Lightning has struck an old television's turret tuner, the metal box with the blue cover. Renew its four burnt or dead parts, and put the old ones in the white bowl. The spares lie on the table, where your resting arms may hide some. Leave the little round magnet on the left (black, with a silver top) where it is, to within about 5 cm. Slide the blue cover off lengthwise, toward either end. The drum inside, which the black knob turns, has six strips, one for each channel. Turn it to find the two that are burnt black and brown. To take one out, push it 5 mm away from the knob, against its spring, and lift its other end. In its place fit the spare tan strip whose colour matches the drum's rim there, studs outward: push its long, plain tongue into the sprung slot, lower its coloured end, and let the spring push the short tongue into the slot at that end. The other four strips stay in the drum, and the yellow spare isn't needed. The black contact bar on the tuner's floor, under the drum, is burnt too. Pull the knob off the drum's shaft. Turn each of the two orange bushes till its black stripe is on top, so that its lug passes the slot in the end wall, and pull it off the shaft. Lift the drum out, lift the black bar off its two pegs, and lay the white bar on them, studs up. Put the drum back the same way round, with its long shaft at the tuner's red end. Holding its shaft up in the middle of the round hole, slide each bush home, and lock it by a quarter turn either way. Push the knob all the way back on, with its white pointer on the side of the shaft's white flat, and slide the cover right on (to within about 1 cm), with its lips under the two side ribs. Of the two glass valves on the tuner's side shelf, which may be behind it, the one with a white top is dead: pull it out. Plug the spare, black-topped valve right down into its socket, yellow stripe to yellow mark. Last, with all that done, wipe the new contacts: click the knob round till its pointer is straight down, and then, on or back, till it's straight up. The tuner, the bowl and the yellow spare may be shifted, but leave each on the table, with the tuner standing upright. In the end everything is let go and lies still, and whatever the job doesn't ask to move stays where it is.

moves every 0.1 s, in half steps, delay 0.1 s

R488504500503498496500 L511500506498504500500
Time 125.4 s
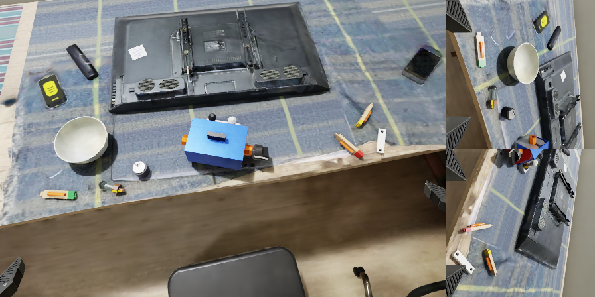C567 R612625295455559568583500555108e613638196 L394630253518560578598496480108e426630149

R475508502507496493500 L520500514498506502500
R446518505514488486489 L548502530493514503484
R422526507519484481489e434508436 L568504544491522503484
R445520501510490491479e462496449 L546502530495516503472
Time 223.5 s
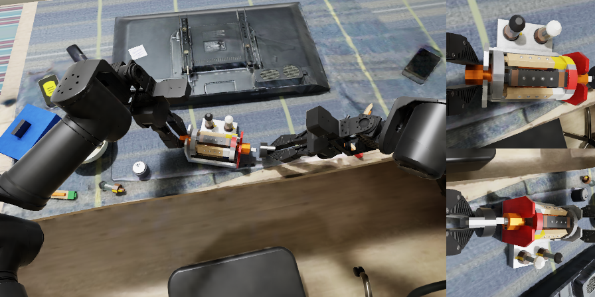C567 R534660316437577509512498599014e638588256 L471659324531595493488497401029e413600253

L498506498
L498506498
L498506498
L498506498
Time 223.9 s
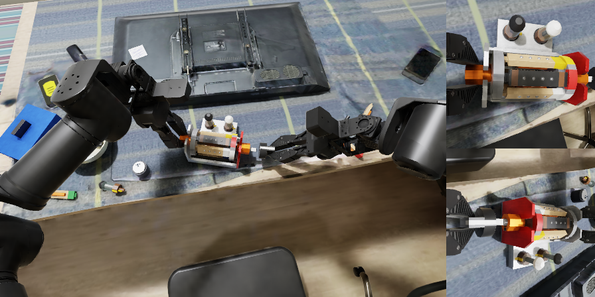C567 R533660316437577509512498599014e638588256 L471659324531595493488497401029e413600253

L498506498
L498506498
R496500499502504502490 L498506498
R490502496501508506490 L498506498
R485502493499504504490 L498506498
R487504496 L498506498
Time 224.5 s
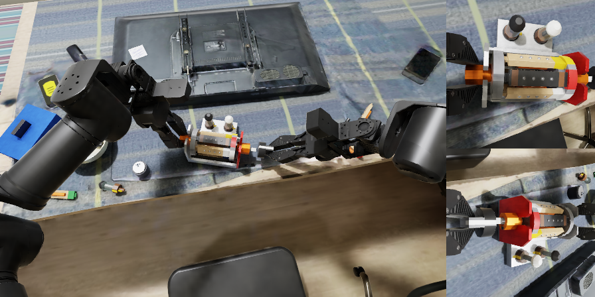C567 R532660316435575512515497599014e639588255 L471659324531595493488497401029e413600253

R482500499 L498506498
R482498501 L498506498
R481498503 L498506498
R481498503 L498506498
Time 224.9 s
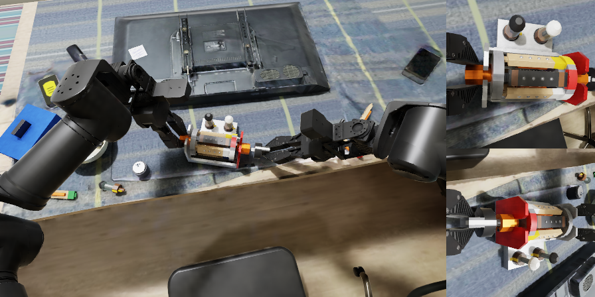C567 R530660316436576512515497599014e637589257 L471659324531595493488497401029e413600253

R481498503 L498506498
R481498503 L498506498
R488498502 L498506498
R490498500 L498506498
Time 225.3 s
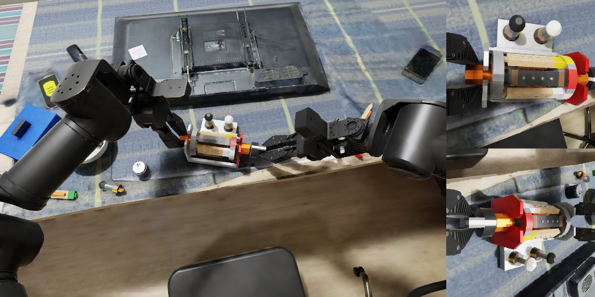C567 R527660316436576512515498599014e636590259 L471659324531595493488497401029e413600253

R490498498 L498506498
R490498498 L498506498
R490498498 L498506498
R490498498 L498506498
R490498498 L499506496
R490498498 L499506496
R490498498 L498506498498500500514
R490498498 L498506498498500500510
R490498498 L499504496498500500509
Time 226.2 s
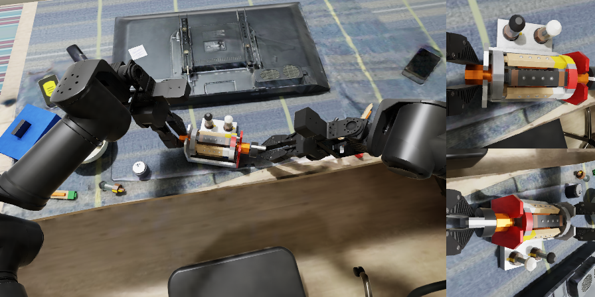C567 R527660316436576512515498599014e636591259 L471660323531595493488496401032e413600253

R492498499 L500498500
R494498499
R494500499
R496500499
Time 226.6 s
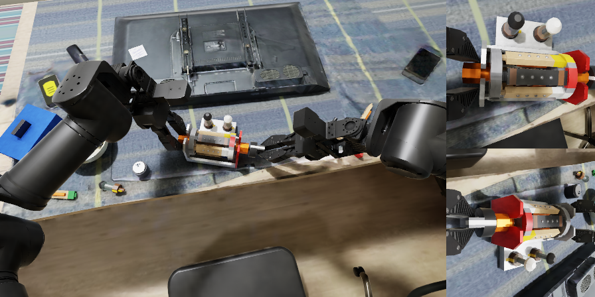C567 R526660316436576512515498599014e636591259 L471660323531595492488496401038e413600253

R502498500 L492476501
R508498501 L485456504
R508500501500502498518 L482440509
R508502501500502498518 L483438507
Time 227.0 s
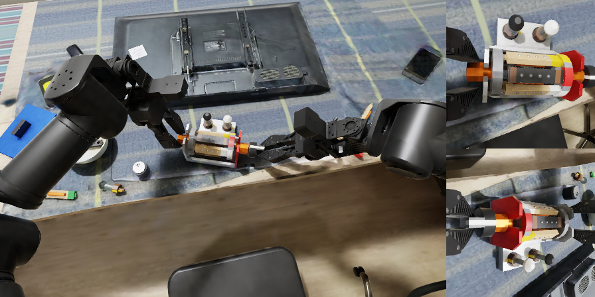C567 R526660316435575512515498599015e636591259 L469655323531595491487495401038e412598254

R504500501500500498515 L495420505
R506502501500500498507 L508404503e497442508
R506484503 L555428499507500497495e506454513
R504466501 L588466493511500498495
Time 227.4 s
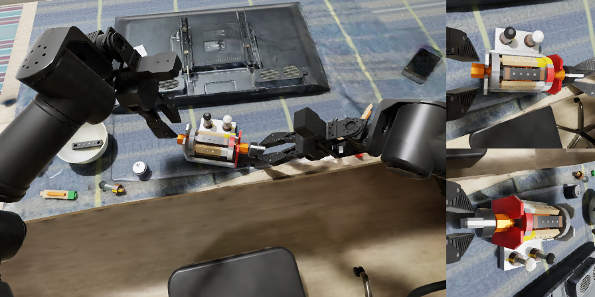C567 R526659316436576511515498599031e636590259 L472638324532594494489497401037e413591256

R501458504502502502500 L611496480509504497491
R499460506 L609504482509504495493
R458480511501498520540 L571528486505502497495
R412498516501494541540 L532548493
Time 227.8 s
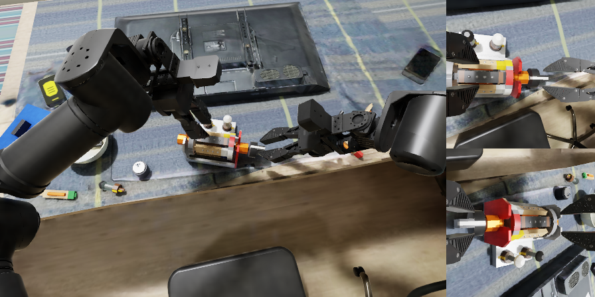C567 R524651317432572512515498599036e636589259 L491638321534594498487503401030e417591259

R449520502498496524540 L507536497
R495522495495500503540 L500512498
R506506501498502498530
R506504501500502498519
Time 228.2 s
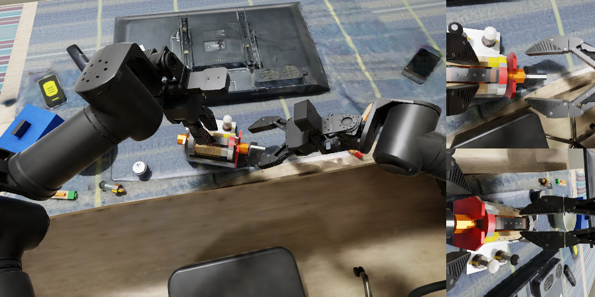C567 R514652318422562510513500599087e634593261 L493644320534594498487503401029e418594259

R504502501500500500508
R506502503
R508506503
R506504503
